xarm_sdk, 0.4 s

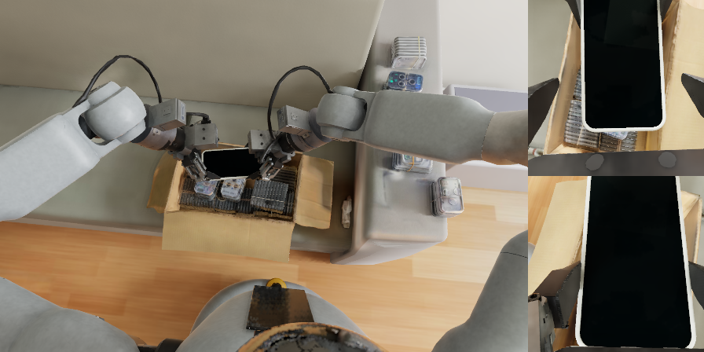R 413 105 288, -12 64 -76, 98 17 0, 79. L 404 170 324, 9 -50 -86, -98 -18 0, 98. Camera 116 33 1101, 31 3 -95, 10 -100 0
right.set_servo_cartesian([412.6, 105.4, 287.9, -179.7, -40.3, 99.8])
right.set_gripper_position(684)
left.set_servo_cartesian([404.4, 170.3, 323.8, -179.8, -30.3, -80.0])
left.set_gripper_position(848)

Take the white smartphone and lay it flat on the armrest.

right.set_servo_cartesian([412.6, 105.3, 287.8, -179.7, -40.2, 99.8])
right.set_gripper_position(335)
left.set_servo_cartesian([402.0, 192.3, 335.2, -180.0, -30.0, -80.1])
left.set_gripper_position(240)
